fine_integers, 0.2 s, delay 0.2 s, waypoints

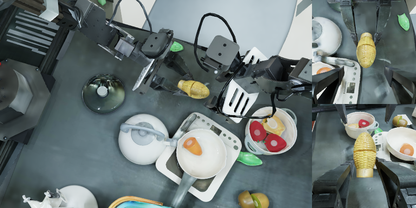R -143 -42 106, 15 93 -33, 99 -15 1, 32. L -128 17 153, -9 -51 -86, -98 18 -1, 62. Camera 143 -33 783, -31 -9 -95, -30 95 1
-14280,-4181,10582,-15827,-13656,-11304,3233,-12764,1718,15287,17144,-20704,4865,6193

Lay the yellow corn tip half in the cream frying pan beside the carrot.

-14213,-4204,10541,-15859,-13636,-11318,0,-13403,-99,12295,17144,-20695,4865,6116
